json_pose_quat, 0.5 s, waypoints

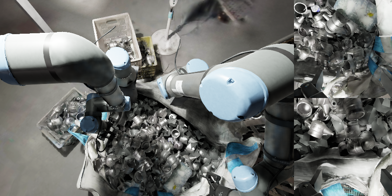R 339 -237 585, -1 10 -99, 95 -32 -4, 87. L 542 309 728, 1 -43 -90, 100 1 0, 88. Camera 368 6 1542, -28 -5 -96, -16 99 0
{"right": {"position": [0.339, -0.237, 0.585], "rotation": [0.044, -0.812, -0.582, -0.024], "gripper": 0.087}, "left": {"position": [0.542, 0.309, 0.728], "rotation": [0.159, 0.686, 0.693, -0.155], "gripper": 0.088}}

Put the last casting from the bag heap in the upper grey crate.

{"right": {"position": [0.402, -0.130, 0.491], "rotation": [0.047, -0.757, -0.651, -0.019], "gripper": 0.088}, "left": {"rotation": [0.159, 0.686, 0.693, -0.154], "gripper": 0.087}}
